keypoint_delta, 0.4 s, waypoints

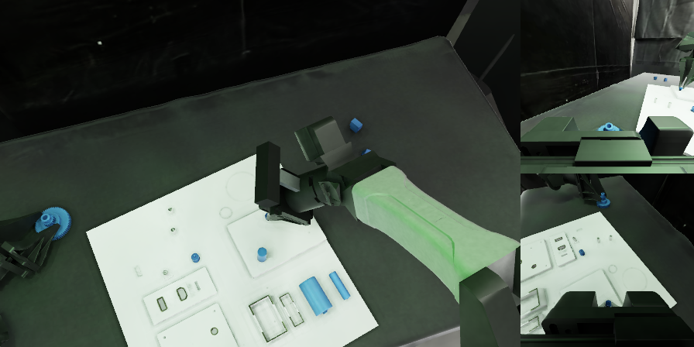R 33 730 262, -70 71 2, 3 1 100, 9. L -377 744 248, 52 1 86, 86 0 -52, 41. Camera 772, 1 90 43, 100 -1 0

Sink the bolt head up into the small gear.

R502462493493494517492490507 L508432491504497497498481502
